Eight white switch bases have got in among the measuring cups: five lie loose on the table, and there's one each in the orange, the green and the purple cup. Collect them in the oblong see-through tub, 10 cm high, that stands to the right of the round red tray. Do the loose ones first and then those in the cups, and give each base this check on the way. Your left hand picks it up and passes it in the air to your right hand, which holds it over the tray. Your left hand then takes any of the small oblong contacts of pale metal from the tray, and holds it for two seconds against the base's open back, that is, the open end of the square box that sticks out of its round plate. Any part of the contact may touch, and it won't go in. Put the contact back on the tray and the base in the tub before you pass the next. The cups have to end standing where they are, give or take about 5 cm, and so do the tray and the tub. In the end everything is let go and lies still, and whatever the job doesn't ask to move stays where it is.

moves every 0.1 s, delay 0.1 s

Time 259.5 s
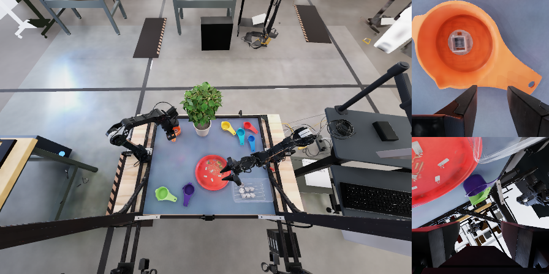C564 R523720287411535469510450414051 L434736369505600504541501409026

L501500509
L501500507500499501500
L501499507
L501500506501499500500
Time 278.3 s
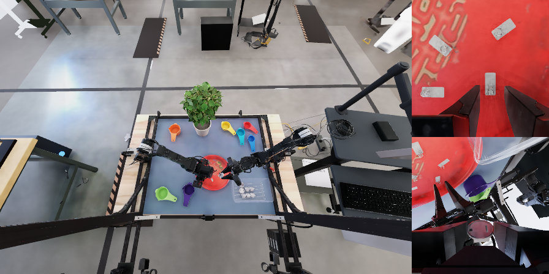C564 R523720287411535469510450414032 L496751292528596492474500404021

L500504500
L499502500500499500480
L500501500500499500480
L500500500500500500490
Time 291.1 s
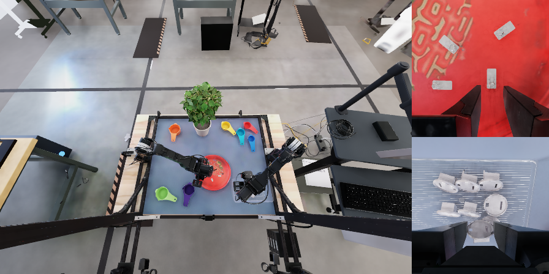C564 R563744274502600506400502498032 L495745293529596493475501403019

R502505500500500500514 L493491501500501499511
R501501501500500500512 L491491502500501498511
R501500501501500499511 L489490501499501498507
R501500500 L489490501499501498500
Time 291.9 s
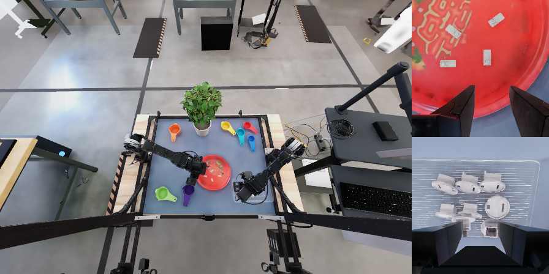C564 R563745274502600506400502498044 L488736294534594491472501404030

L490490501499501497500
L489491502
L489490502499500497500
L489491501
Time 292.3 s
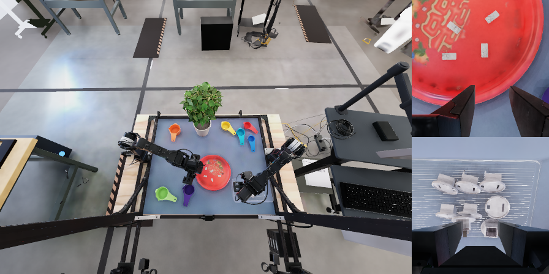C564 R564745274502600506400502498044 L484732294537592489472500404030

L490492501500501498500
L492493501500501498500
L493494501
L493494501499501498500
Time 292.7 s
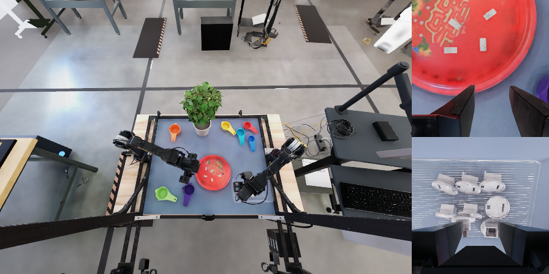C564 R563745274502600506400502498044 L480729295539591489471501404030

L494494501
L494496501
L495496500
L496497500500500499500
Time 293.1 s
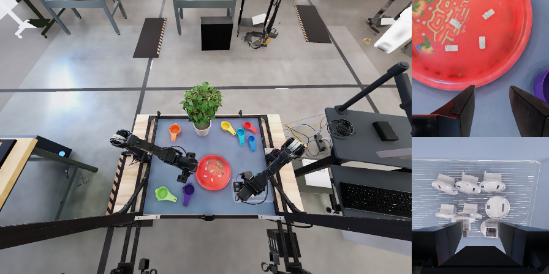C564 R563745274502600506400502498044 L478727295541590488470501404030

L497497500
L496497500
L496497501
L496497501500500499500
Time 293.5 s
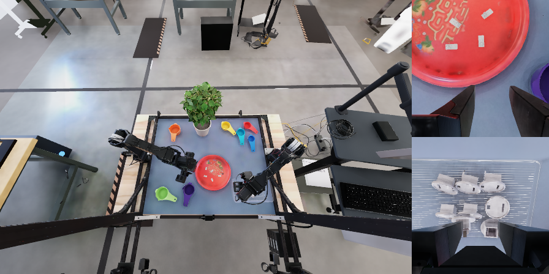C564 R563745274502600506400502498044 L477726295542590487470501405030

L496497500
L496496500
L496497500499500499500
L496497501
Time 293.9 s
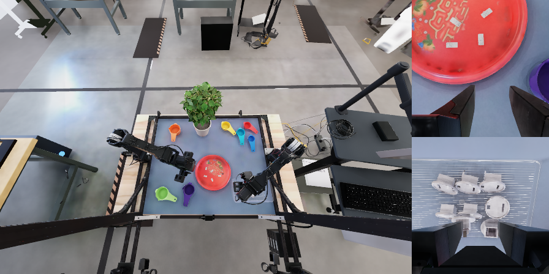C564 R563745274502600506400502498044 L475725296543590487470501405030

L496497501
L496496500
L497498500500501500500
hold
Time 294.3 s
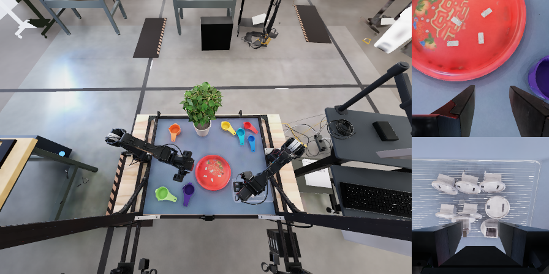C564 R563745274502600506400502498044 L474723296543589487470501405030

hold
hold
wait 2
R499489500
R499477501
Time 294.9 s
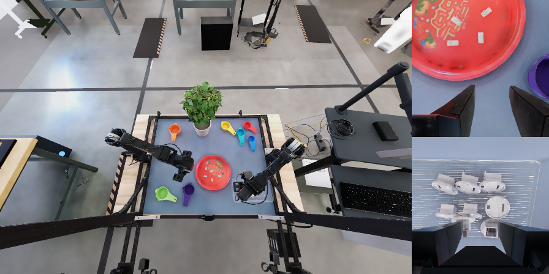C564 R563744273502600506400502498044 L474723296543589487470501405030

R498465508499498502500
R496459516499497504500
R493459523500495505500
R492460526500495505500
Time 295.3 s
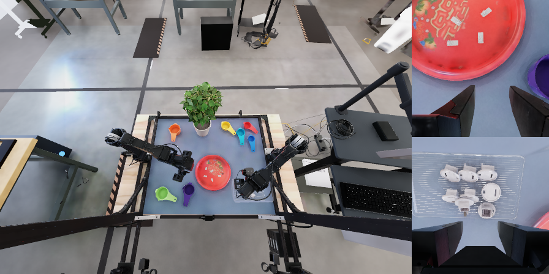C564 R561729278498600505400498495044 L474723296543589487470501405030

R493468526500495505500
R493474525500494506500
R495484519500494506500
R496489514500493506500
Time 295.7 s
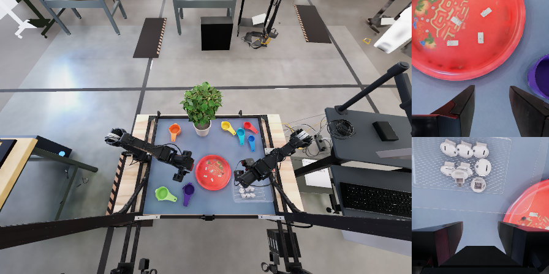C564 R559718288491599505401491487044 L474723296543589487470501405030

R496493512500493507500
R496493513500493507500
R496494513501493508500
R496494513501493508500
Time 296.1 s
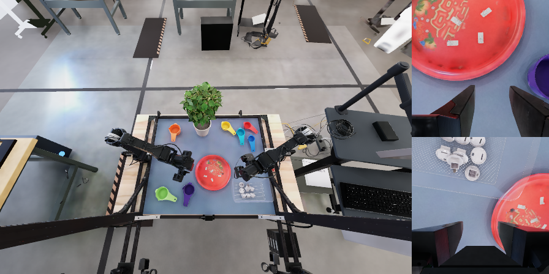C564 R557715293481598503404482478044 L474723296543589487470501405030

R496494513501493508500
R496493513501492508500
R496493513502492508500
R496493513502493508500
